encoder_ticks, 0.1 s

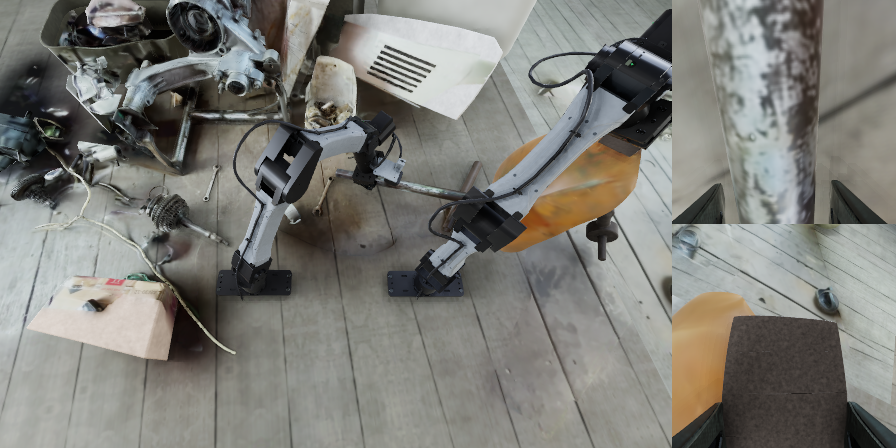R joints -48 89 128 -85 23 -6, 174 -519 426, 14 -73 -67, -81 -47 35, 58. L joints -43 125 93 -46 7 67, 323 -100 32, 6 -24 -97, -93 33 -14, 53. Camera -224 5 879, 42 1 -91, 1 -100 0
1502,3062,3500,1086,2308,1981,58,1556,3465,3107,1522,2133,2808,53

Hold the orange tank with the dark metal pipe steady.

1487,3081,3511,1094,2282,1972,53,1554,3472,3110,1522,2129,2805,44
